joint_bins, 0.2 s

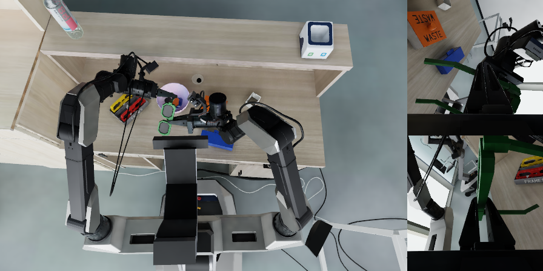R joints 38 124 -58 -58 48 17, 329 64 239, 4 99 -9, 77 -9 -63, 10. L joints -16 125 -104 30 -65 -3, 420 61 256, -9 -95 -31, -39 -25 88, 0. Camera 30 -49 1002, 30 0 -95, -2 -100 -1

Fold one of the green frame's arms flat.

128 128 128 127 128 128 0 129 113 170 103 127 130 0
